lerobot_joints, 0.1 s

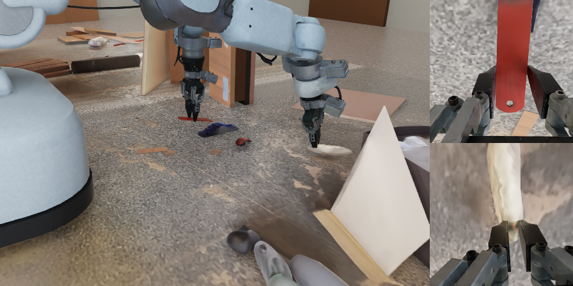R joints -28 75 12 43 98 -22 57, 603 -300 59, 24 -2 -97, -87 -46 -20, 11. L joints 7 -71 68 -67 -139 29 -58, 431 57 67, -3 0 -100, 1 -100 0, 31. Camera -177 -990 507, 51 76 -40, 83 -55 0
{"right_j1.pos": -28.4, "right_j2.pos": 75.5, "right_j3.pos": 12.1, "right_j4.pos": 42.8, "right_j5.pos": 98.1, "right_j6.pos": -21.7, "right_j7.pos": 56.7, "right_grip.pos": 11, "left_j1.pos": 6.7, "left_j2.pos": -71.2, "left_j3.pos": 68.1, "left_j4.pos": -66.6, "left_j5.pos": -138.8, "left_j6.pos": 29.2, "left_j7.pos": -57.6, "left_grip.pos": 30}

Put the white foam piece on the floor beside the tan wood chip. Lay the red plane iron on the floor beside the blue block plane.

{"right_j1.pos": -30.9, "right_j2.pos": 75.1, "right_j3.pos": 12.1, "right_j4.pos": 47.1, "right_j5.pos": 98.6, "right_j6.pos": -21.5, "right_j7.pos": 58.3, "right_grip.pos": 0, "left_j1.pos": 6.6, "left_j2.pos": -70.6, "left_j3.pos": 68.3, "left_j4.pos": -67.0, "left_j5.pos": -138.0, "left_j6.pos": 29.3, "left_j7.pos": -56.6, "left_grip.pos": 0}
